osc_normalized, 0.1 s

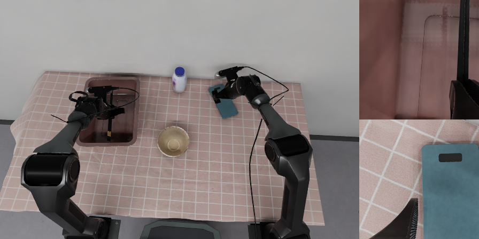R 532 -158 51, 34 14 -93, 37 -93 0, 93. L 418 315 61, 32 3 -95, 10 -100 0, 11. Camera 48 36 877, 40 0 -92, 3 -100 2

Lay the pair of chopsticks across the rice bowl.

[0.000, 0.000, 0.000, 0.000, 0.000, 0.000, -0.89, -0.001, -0.018, 0.098, 0.001, 0.000, -0.022, 0.84]
